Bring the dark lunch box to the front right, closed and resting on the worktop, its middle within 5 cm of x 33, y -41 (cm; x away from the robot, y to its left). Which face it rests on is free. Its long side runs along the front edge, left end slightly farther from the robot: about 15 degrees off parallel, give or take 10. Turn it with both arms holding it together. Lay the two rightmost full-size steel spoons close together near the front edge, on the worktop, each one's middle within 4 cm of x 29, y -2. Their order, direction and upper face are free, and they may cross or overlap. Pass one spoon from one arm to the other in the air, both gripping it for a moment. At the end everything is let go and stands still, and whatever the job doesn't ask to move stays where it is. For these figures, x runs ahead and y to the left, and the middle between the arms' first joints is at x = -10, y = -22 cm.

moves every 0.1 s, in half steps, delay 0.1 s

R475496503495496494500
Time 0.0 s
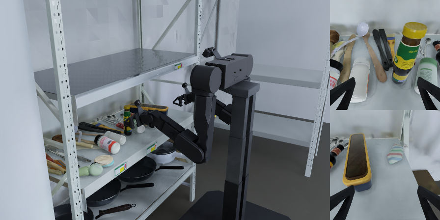C520 R524670757425536555558499581099e622681700 L454668663423535554557497582099e543681588

R452492505493494487500
R424474511495492489500
R419476511493490487500
R425484509492492486500
R424496508491492484500
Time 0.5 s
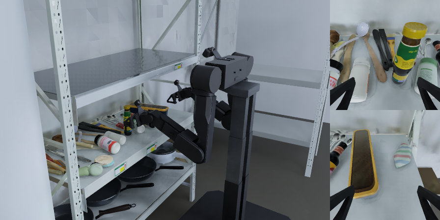C520 R510667759428551547553497585099e609679709 L454668663423535554557497582099e543681588

R420500506491490484500
R424502508491490484500
R424508508489492485500
R421514507488490484500
R422518502488490484500
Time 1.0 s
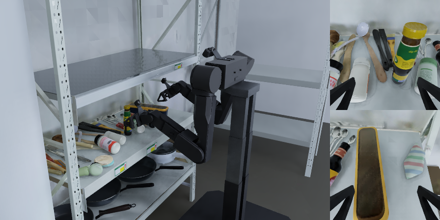C520 R493668761433565537545496589099e591673719 L454668663423535554557497582099e543681588

R424518503488490484500
R425522502487490482500
R431520503488492484500
R453512500493494490500
R462514495493494493500
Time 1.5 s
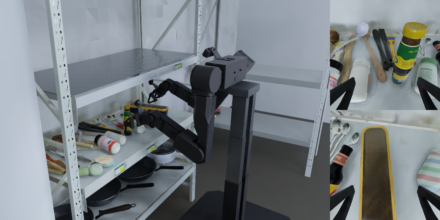C520 R478671763440575528539497592099e576665726 L454668663423535554557497582099e543681588

R463516497491494491500
R460508499494496492500
R463498497494496495500
R472502496495496496500e478476518
R478506496495498496500e486478518
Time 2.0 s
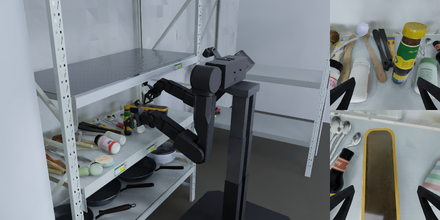C520 R471674762444580522536500593099e569660728 L454668663423535554557497582099e543681588

R483506500499498496500
R486502508498498497500
R486500508
R485498506498498497500
R490498503
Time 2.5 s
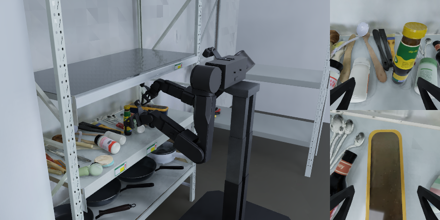C520 R468675763446582520534499594099e567657730 L454668663423535554557497582099e543681588

R493496500
R496496498
R496496498
R496496498
R496496498
R496496501
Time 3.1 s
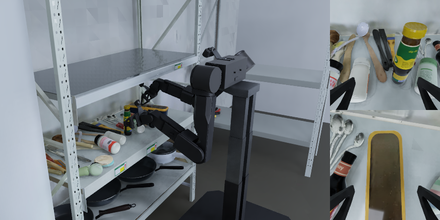C520 R467675763447582520534499594099e566656731 L454668663423535554557497582099e543681588

R497496500
R498498501
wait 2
R491522501 L508496504503506493500
R484542505 L519494509503510488500
R485560506 L524484510507514485500
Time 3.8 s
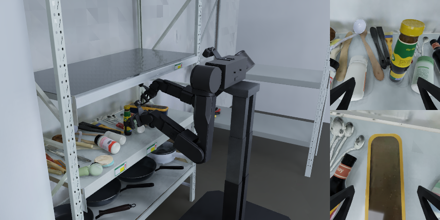C520 R465678764445581520534499594099e565655731 L456669664428539557559493580099e542681587

R485560503 L530476511510518483500
R486546501 L526474506508518484500
R488536501 L525472507507520483500
R493522500 L525472507507518483500
R496514498 L523470508508518484500
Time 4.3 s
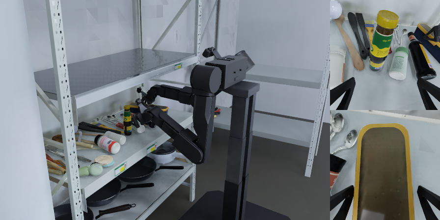C520 R462688765446582519534501594099e563653732 L465667669449547572569472567099e540681586

R496506498503500500460 L527472510510518483500
R496502498503500500460 L524474510508518484500
R499500498502500499465 L525476511509518481500
R500502497502498499480e503496508 L525478511509518481500
R499500498502498499480e503496508 L523478515509518481500
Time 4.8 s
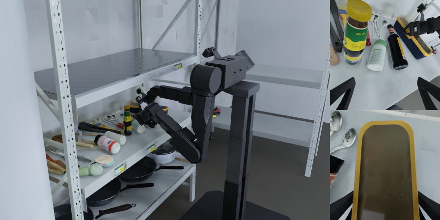C520 R461688764446582519534501594070e562653732 L475663673474549584572452550099e537680587

R500500500502498499480 L525480517507518483500
R510474510 L521484522509518481500e461490491
R514448509 L524490527509520479500e455488486
R529432499505502506490 L519502523501520484500
R539426486505502514490 L516500525504514485500
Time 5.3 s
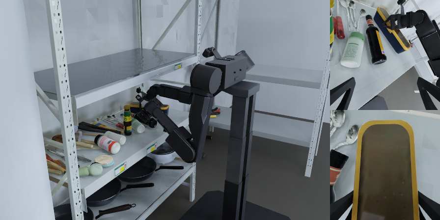C520 R464682764448583519534499594071e565654732 L482659678498545589569436534099e531679587

R547438473504500512490 L517498527505514484500e466490495
R556464465503498510490 L518500532505514484500e460486492
R556466462503498515490 L513506525499514488500
R563466457503500515490 L512504526502514486500
R539476469503500510484 L508502519503510490500e471488494
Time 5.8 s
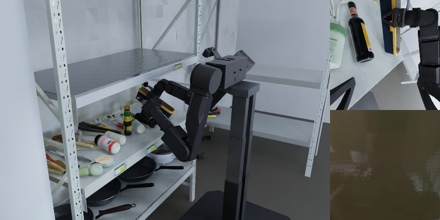C520 R477673757443579521534499594066e575663729 L487659685514540591563426522099e524677587

R541484468501498509484e548524495 L508504524503508490500e466486495
R555486463501498509484e559528492 L510508525500512490500
R571488448504496509490 L509506533504514485500
R546498457502496506490 L506504523502508489500
R543496457502496506490 L511504529503508488500e474490509
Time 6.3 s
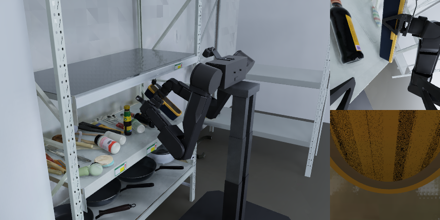C520 R487669750437575523534500594066e586669725 L489660690525535590557419515099e519676589

R553494454502498506490 L520502538507514485500e469490512
R569492442503498508490 L513510538501516487500
R547496459502498506490e550516491 L498508518500506490500
R545496460502498506490e553512494 L506506523502508489500
R554496451505496506490 L519502533505514484500e480492520
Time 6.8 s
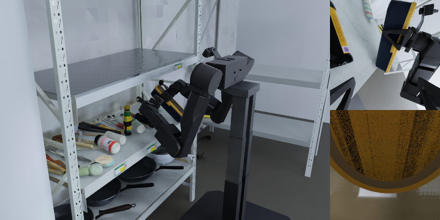C520 R497667744435572525536500593066e595674721 L493660696537528589549413507099e515674592

R566496435501494509490 L518502546507514483500e474490529
R544500451501496504490 L508504529503508493500
R500500500500500500490 L500500500500500500500
R500500500500500500490 L500500500500500500500
R485498513
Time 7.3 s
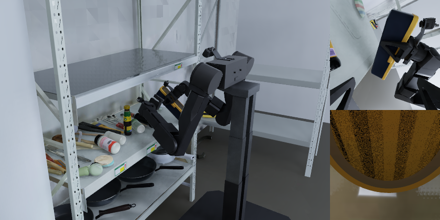C520 R503670741436573525536499593066e601676719 L495660701544523587544410501099e512673595

R496490498
R498490497
R496490495
R498478494 L517508503505502506500
R501468494 L534514505510502510500
R505454486502498506490 L560528508513504515500
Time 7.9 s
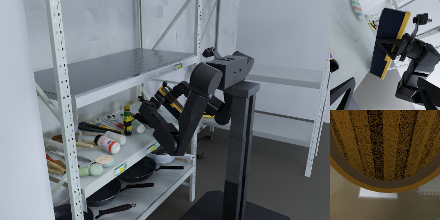C520 R503669741437574525536499593066e600675720 L496660702543522588549413498099e514674594

R508444477503496510490 L580532511516506518500
R508456480503496510490 L561520510510504507500
R510470473501496509490e513496511 L551510510511504509500
R515482467500496507490e520498510 L550508511515504517500
R518486460505490506490 L557512511513506511500
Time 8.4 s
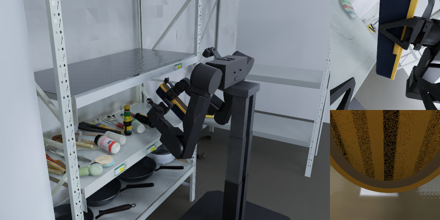C520 R505661738434570526536499593066e600675721 L509665703542518589561422486099e521677592

R513490471501494504490 L541512505507504503500
R515502469498494501490 L529508506505502504500
R513500471500494503490 L527506507507500507500
R515500469500494503490 L535510507505502504500
R514502472e522498506 L531512505504502502500
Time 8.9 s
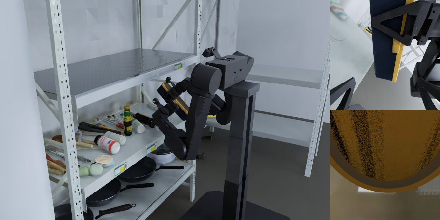C520 R506660734431568525534499594066e602675721 L516668704543515589566427481099e525678592

R512500476500496503490e520496510 L524508505505502504500
R514498478 L522508506
R512498476 L522508506503502500500
R513502473497496502490 L524508505504502502500
R511504477 L519508506
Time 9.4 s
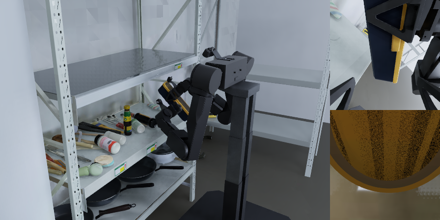C520 R508659732430567525533499594066e604674723 L519669705543513589568431477099e527679592

R510504480e516498508 L515506504
R507502483e513496511 L511502505
R505500484500494500490 L508500504
R504498485 L508502504
R504496485 L508500504
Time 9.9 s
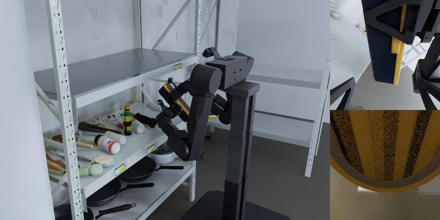C520 R508660731430567525533500594066e605674723 L520669705543513589568431477099e527679592

R505498489 L507502503
R503502493 L503502500
R503504498
R503504498
R503504498
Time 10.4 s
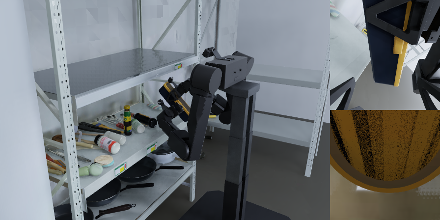C520 R509659730429566524532500595066e605674723 L521669705544513589568430477099e528679592

hold
hold
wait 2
L514502527501500502500
L527504554
L528498549
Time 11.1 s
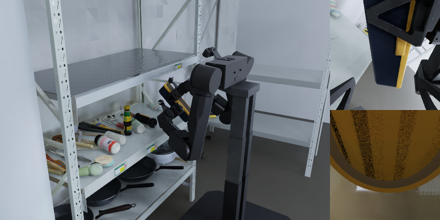C520 R509660730429566523532500595066e606674724 L524671710543514589568430478099e529680595

L519494550504502502500
Re503492518 L515500555502500506500
Re504490522 L516496550
R497496502 L517492540
R494492502 L506500533
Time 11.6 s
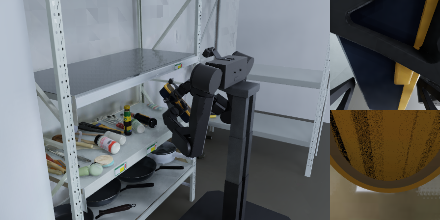C520 R510661729430568523532500595066e607673725 L530671721544513589569431476099e531681605

R495492504 L505498524500500503466
R495492504 L501492512502502503466
R495492504 L492494503502500503480
R496494501 L493494500501500502493
L494496499501500502493
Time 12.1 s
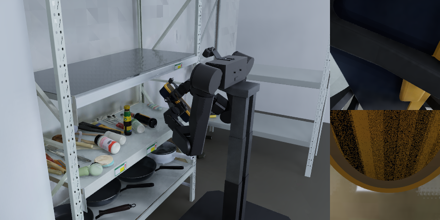C520 R509660730430567524532500595066e607673726 L531671724543513589569432476073e532681608

L494496499501500502493
L496496498
L497498500
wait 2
R492504481500492497490 L492498486499492498490
R485506462499484496490 L487500472499486496490
R474512437497474492490e477490516 L483502456498476494490e530508446
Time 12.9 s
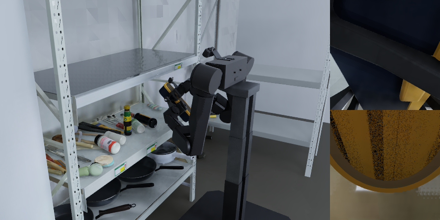C520 R508659728429567521528499596066e605672727 L529670723540512591569431479073e533681606

R471518425496470491490e472488516 L479506446497472492490e539506435
R479510444498478494490 L485502459499480496490
R481510447498480494490 L486500461499480496490
R475514434497476492490 L478502452498474494490
R478512442498480494490e468488511 L481502457499480496490
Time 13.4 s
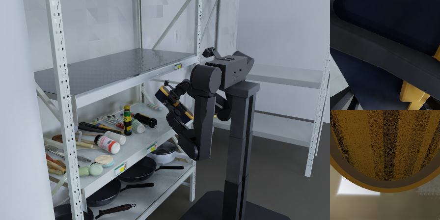C520 R502661713430572505507499600066e599670730 L525671713521512597568427494073e542682596

R479514444498480494490e467484516 L482504458499480496490
R477512438501474492490 L478500456501474494490
R483512446500480493490 L485502462501480494490
R483514446499480491490 L483504460500480493490
R480514438500476490490e458480513 L477502458500474493490
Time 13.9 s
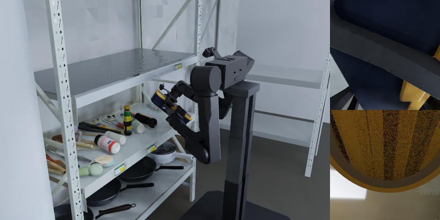C520 R498663701434575493489500599066e590666732 L521672704505511599564424506073e552682587

R480510445500480493490e458476518 L482500461501478494490e534494468
R484512447501478492490 L483500463501478494490e533492471
R482516441501476492490 L477504458500476493490
R485514445500482493490 L483502460501480494490
R485514445501480492490e456474507 L482504458501480494490
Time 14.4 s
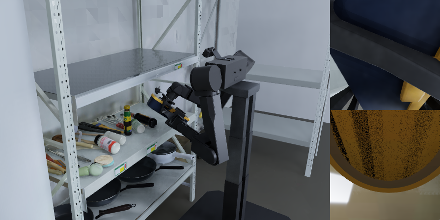C520 R493665686441578481469500595066e581662734 L516673694485510598558420517073e561680581

R483514438503476490490e446464514 L474502457503474493490
R486510451503480493490 L480500465501478494490
R488514449503480493490 L480502462501478494490
R485518442503476490490 L477502458503474493504e531488478
R487514448501480492490e451468501 L480504462503480493500e521488478
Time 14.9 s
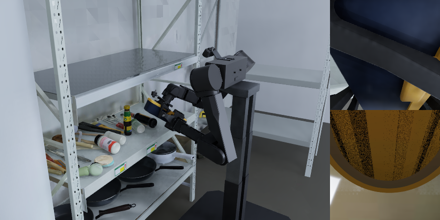C520 R490667673449581472451500587066e571656735 L510673686466509594550417526073e569678578

R487512458503486493490e455464506 L484502467502484496490
R490512463505484496490 L482502468502484496490
R492514459504484495490 L487504468501486494490
R494516465503488493490e466476495 L489506471501486494490
R495510479501492494490e469470505 L490500483502490496490e503496488
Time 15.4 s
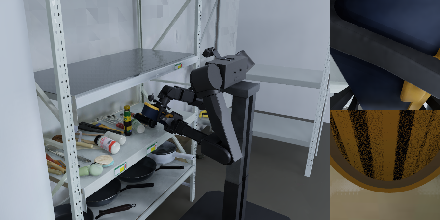C520 R487668664455583467440500580066e562650734 L506674679455509589544416531073e573676575

R497508485504492495490 L493500487502492496504e495496486
R495510486502494496490 L492500486500494497490
R494506482500496497490 L490500483499494498493
R495506479500494497490e477476499 L493500483502492499494
R496508478502494496490e473472500 L492502481502492499493
